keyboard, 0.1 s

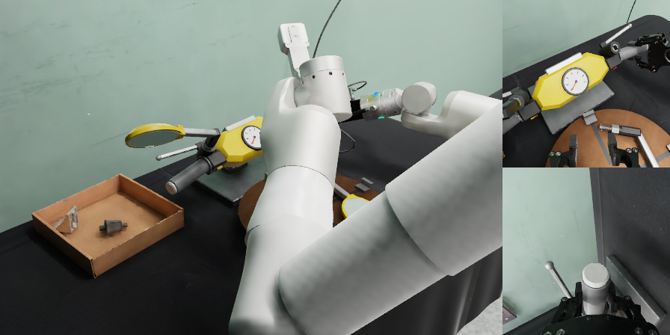R 128 518 1123, -86 36 35, 22 90 -38, 29. L 58 431 865, -16 62 77, 98 -2 22, 37. Camera 613, 0 50 87, 100 0 0

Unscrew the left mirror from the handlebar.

R> x29 L> a11 r6 k1 q2 l1
